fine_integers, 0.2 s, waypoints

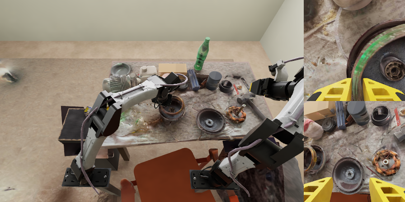R 299 -439 290, 59 27 -76, -1 -94 -35, 41. L 373 -59 86, 36 -6 -93, -33 -94 -6, 11. Camera -128 -23 835, 56 2 -83, 2 -100 -1
29869,-43889,29021,-26680,1688,-8634,4092,37333,-5898,8557,30407,-5304,5802,1094

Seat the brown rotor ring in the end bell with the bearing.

29840,-43850,29058,-26603,1678,-8655,4182,37581,-6142,7686,30581,-5365,5520,0
